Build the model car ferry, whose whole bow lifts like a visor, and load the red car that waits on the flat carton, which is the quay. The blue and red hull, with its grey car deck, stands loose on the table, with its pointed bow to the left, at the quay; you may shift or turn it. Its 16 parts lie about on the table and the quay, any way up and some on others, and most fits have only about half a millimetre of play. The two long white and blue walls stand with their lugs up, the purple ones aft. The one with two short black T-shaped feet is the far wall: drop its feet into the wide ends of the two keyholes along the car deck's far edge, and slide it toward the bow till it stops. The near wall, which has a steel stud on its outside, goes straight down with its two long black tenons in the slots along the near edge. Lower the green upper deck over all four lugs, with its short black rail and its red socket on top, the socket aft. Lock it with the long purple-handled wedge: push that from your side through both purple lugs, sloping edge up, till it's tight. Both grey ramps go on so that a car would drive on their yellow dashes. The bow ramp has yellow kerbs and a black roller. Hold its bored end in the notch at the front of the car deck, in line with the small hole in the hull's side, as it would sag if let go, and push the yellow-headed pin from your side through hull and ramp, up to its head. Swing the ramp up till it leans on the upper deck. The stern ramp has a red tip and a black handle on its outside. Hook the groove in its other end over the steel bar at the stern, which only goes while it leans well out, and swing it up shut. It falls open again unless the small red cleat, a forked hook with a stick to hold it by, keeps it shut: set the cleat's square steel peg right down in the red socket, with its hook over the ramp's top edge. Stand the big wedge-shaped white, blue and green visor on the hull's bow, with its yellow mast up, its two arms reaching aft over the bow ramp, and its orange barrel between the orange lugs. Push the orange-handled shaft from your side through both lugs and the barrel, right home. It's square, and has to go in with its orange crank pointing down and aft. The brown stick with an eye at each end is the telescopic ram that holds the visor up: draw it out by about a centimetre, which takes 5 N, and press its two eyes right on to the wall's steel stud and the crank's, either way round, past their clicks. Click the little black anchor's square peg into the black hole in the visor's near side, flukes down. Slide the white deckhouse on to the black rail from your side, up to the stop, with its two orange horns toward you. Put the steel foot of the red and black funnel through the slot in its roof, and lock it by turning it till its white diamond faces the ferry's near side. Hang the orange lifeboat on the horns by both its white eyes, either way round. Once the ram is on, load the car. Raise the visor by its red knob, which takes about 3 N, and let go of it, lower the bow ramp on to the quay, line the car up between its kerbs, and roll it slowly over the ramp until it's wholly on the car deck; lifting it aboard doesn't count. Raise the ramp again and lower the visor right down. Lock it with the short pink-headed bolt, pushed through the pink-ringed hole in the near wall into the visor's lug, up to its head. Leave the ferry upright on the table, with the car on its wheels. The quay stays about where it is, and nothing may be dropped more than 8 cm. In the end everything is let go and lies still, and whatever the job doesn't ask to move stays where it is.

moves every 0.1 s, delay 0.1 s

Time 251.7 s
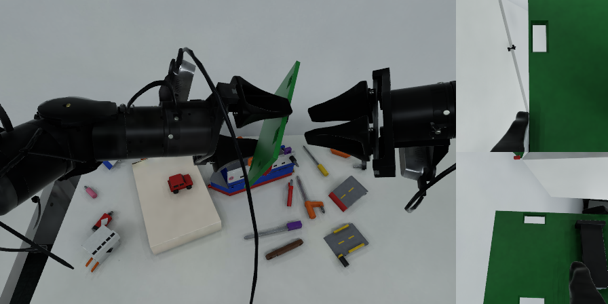C547 R521559317414539532472515405031 L510561320592526528533408478086

R498499500
hold
hold
hold
hold
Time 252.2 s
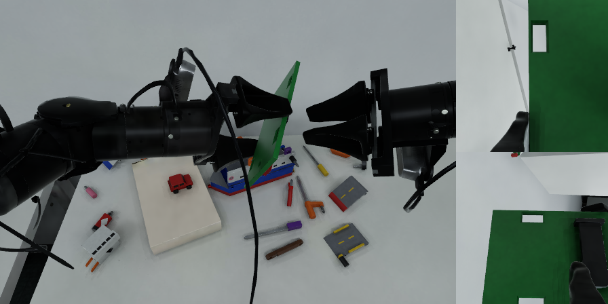C547 R521559317413539530473513405031 L510561320592526528533408478086

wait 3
R494503502500501500500
R488505503
R487505504500502500500
R489506506500503500500
R491506506499503500500
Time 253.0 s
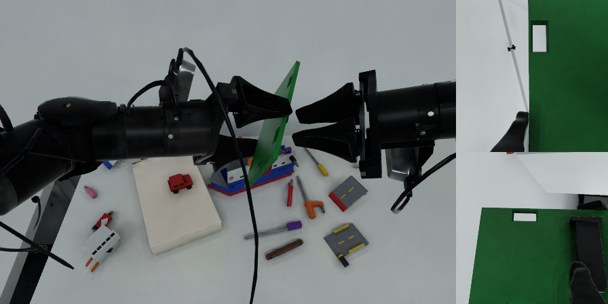C547 R516559317413538530474514405031 L510561320592526528533408478086

R492506506
R493506505
R493506505
R493505506
R494504506
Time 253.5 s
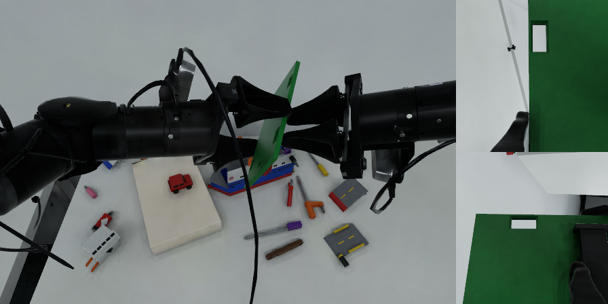C547 R513561318413539530473513405031 L510561320592526528533408478086

R497503505
R499501503
R500500503
R500500503
R500500503
